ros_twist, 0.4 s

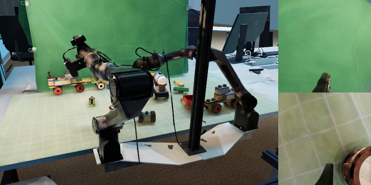R 209 221 72, 15 46 -87, 95 -31 1, 78. L 260 350 343, 95 21 23, -29 36 89, 72. Camera -689 424 499, 88 -31 -36, -33 -94 0

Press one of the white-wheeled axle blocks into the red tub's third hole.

right_twist: {linear: {x: 0.001, y: -0.001, z: 0.002}, angular: {x: 0.00, y: -0.01, z: 0.01}}
right_gripper: {position: 0.040}
left_twist: {linear: {x: 0.000, y: 0.000, z: 0.000}, angular: {x: 0.00, y: 0.00, z: 0.00}}
left_gripper: {position: 0.073}
